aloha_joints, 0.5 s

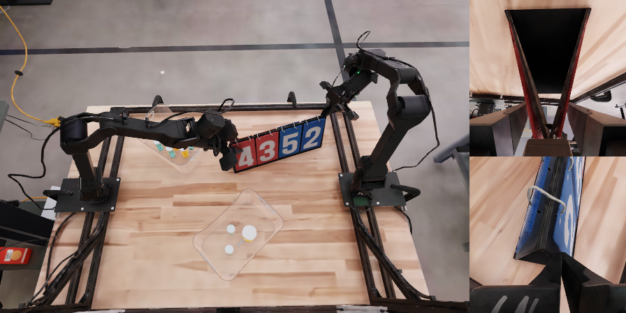R joints -88 103 73 -77 -35 -122, 255 -349 118, -27 56 -78, 88 48 4, 0. L joints 15 108 69 -2 -1 0, 137 -33 116, 21 -72 -66, 96 27 0, 42. Camera -311 -26 931, 45 0 -90, -2 -100 -1
[0.270, 1.894, 1.206, -0.038, -0.009, -0.002, 0.53, -1.528, 1.795, 1.267, -1.342, -0.611, -2.137, 0.00]

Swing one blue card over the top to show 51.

[0.270, 1.894, 1.206, -0.038, -0.008, -0.001, 0.00, -1.514, 1.785, 1.254, -1.326, -0.618, -2.116, 0.00]
